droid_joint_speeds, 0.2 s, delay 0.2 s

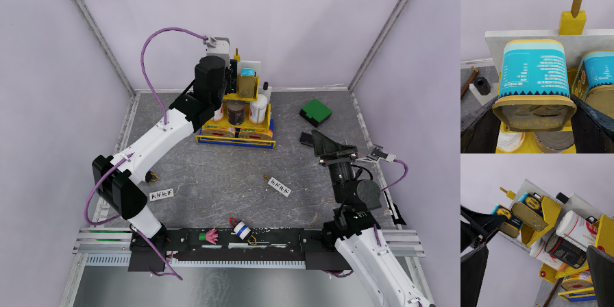R joints 15 21 12 27 8 58, 255 -228 304, 94 11 31, 32 -46 -83, 83. L joints -38 97 95 -10 -29 -6, 459 59 361, 97 -13 -19, -13 -99 1, 53. Camera -108 16 857, 49 3 -87, 1 -100 -3

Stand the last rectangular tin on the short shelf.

[-0.02, 0.01, 0.00, 0.01, -0.01, 0.01, 0.00, 0.00, 0.00, -0.02, 0.02, 0.00, 0.00, 0.85]
